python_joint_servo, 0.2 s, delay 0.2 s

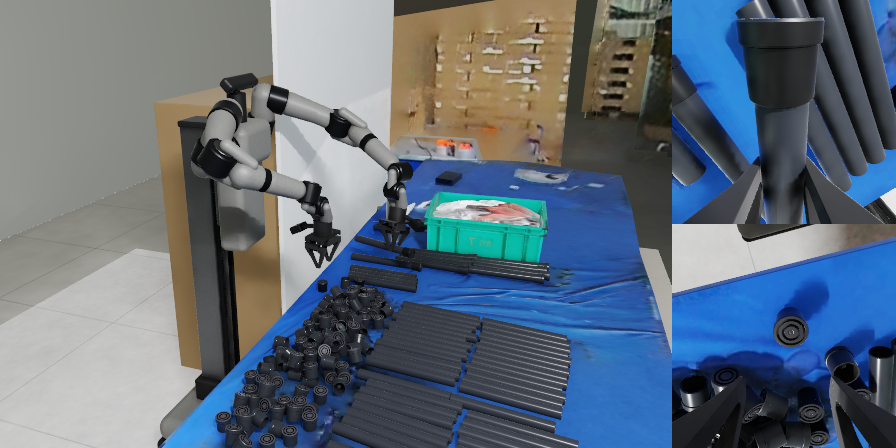R joints -61 60 -81 -120 -38 -19 -64, 314 -117 103, 0 2 -100, 23 97 2, 54. L joints -71 16 -81 -54 90 61 -9, 478 88 90, -4 -22 -97, -47 -85 22, 24. Camera 898 -1663 826, -31 89 -34, 94 33 0
right.servo_j([-1.064, 1.040, -1.412, -2.094, -0.666, -0.331, -1.111])
right.gripper.move(0.054)
left.servo_j([-1.233, 0.286, -1.412, -0.944, 1.570, 1.058, -0.153])
left.gripper.move(0.024)

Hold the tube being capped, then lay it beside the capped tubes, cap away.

right.servo_j([-1.019, 0.998, -1.426, -2.050, -0.709, -0.310, -1.107])
right.gripper.move(0.055)
left.servo_j([-1.149, 0.242, -1.351, -0.787, 1.746, 1.072, 0.009])
left.gripper.move(0.010)
